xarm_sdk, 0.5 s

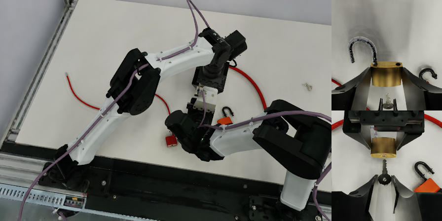R 278 -42 59, 96 -12 -27, -12 -99 2, 20. L 362 -50 48, 30 -2 -95, -12 -99 -2, 48. Camera -197 6 867, 48 7 -87, 16 -99 1
right.set_servo_cartesian([278.0, -42.4, 59.4, 176.0, -74.3, -2.9])
right.set_gripper_position(186)
left.set_servo_cartesian([362.4, -49.9, 48.2, -179.0, -17.7, -7.0])
left.set_gripper_position(452)

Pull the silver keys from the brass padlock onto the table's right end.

right.set_servo_cartesian([327.9, -142.4, 87.0, 179.7, -70.6, -6.8])
right.set_gripper_position(0)
left.set_servo_cartesian([365.0, -50.0, 21.6, -179.3, -18.2, -6.9])
left.set_gripper_position(47)
